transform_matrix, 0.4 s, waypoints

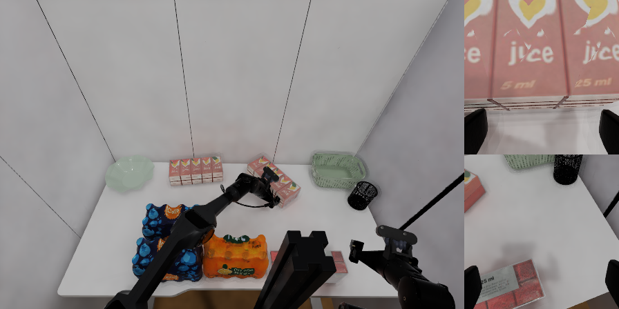R 138 -348 272, 68 -20 -71, -29 -96 -2, 99. L 467 -139 45, 31 -52 -80, -83 -56 4, 91. Camera -115 51 891, 70 -2 -72, 0 -100 3
right matrix: 0.671 -0.294 0.681 0.138 -0.220 -0.956 -0.196 -0.348 0.708 -0.018 -0.706 0.272; gripper: 0.099
left matrix: 0.465 -0.828 0.313 0.467 -0.648 -0.560 -0.516 -0.139 0.603 0.037 -0.797 0.045; gripper: 0.091

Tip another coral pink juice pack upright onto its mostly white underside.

right matrix: 0.671 -0.294 0.681 0.138 -0.220 -0.956 -0.196 -0.348 0.708 -0.019 -0.706 0.272; gripper: 0.100
left matrix: 0.473 -0.754 0.456 0.478 -0.529 -0.657 -0.538 -0.165 0.705 0.013 -0.710 0.052; gripper: 0.090
